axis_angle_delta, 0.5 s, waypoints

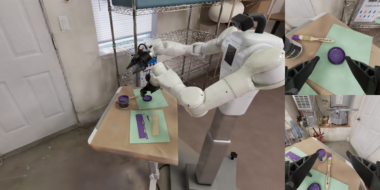R 602 -191 217, 68 54 -49, 63 -78 1, 84. L 476 -144 61, 34 -37 -87, -72 -69 1, 84. Camera 386 803 666, 11 -83 -54, -99 -13 0

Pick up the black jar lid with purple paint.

right position: 0.1 -0.3 1.4; rotation: 0.69 -0.72 -0.06 1.5; gripper: 8.5
left position: -0.5 -1.5 -0.5; rotation: 0.54 0.51 -0.67 2.6; gripper: 8.5
